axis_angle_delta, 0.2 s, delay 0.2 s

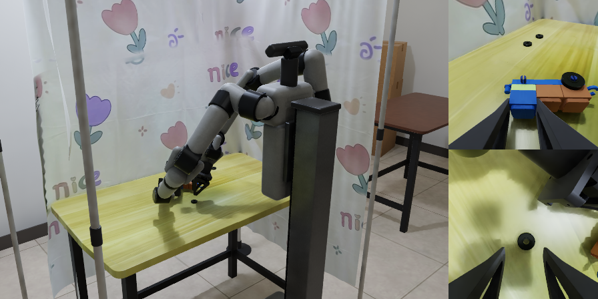R 308 172 54, 18 33 -93, 86 -51 -2, 43. L 445 162 33, 48 -84 -25, -87 -49 -1, 30. Camera -1048 1182 848, 71 -61 -34, -65 -76 0

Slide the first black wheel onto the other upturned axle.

right position: 0.0 0.3 -1.3; rotation: 0.05 -0.90 -0.44 0.6; gripper: 4.4
left position: 0.0 0.0 0.0; gripper: 0.0
